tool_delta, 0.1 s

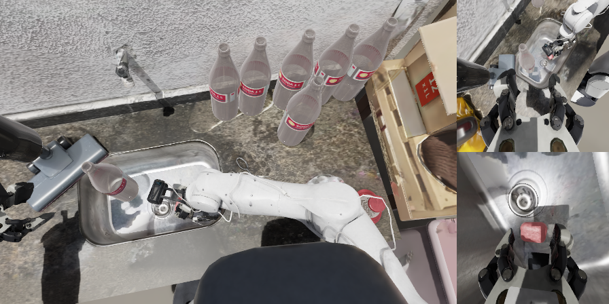R -158 1027 138, -45 89 -3, 25 16 96, 76. L -399 661 92, 55 64 53, 69 0 -72, 62. Camera 1053, 0 95 30, 100 0 0

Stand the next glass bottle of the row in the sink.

R507499481500500500502 L500500500500500500502
